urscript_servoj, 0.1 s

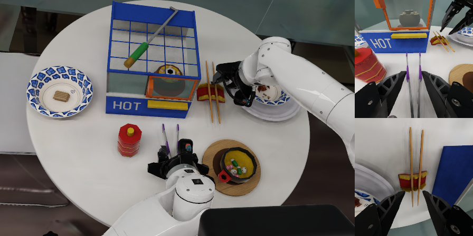R joints -19 -50 3 -63 -55 -40 30, 596 -226 62, 33 24 -91, 9 95 29, 39. L joints 80 -80 -30 -99 -45 22 70, 401 -57 41, 83 -3 -55, -5 -100 -3, 33. Camera 5 141 856, 50 -23 -83, -13 -97 19
servoj([-0.3358, -0.8682, 0.0566, -1.0949, -0.9535, -0.7057, 0.5150]) # right
rq_move(112) # right
servoj([1.3922, -1.3991, -0.5265, -1.7284, -0.7887, 0.3810, 1.2230]) # left
rq_move(134) # left

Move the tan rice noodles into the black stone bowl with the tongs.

rq_move(109) # right
servoj([1.3906, -1.2606, -0.5485, -1.9263, -0.8748, 0.5547, 1.1766]) # left
rq_move(138) # left
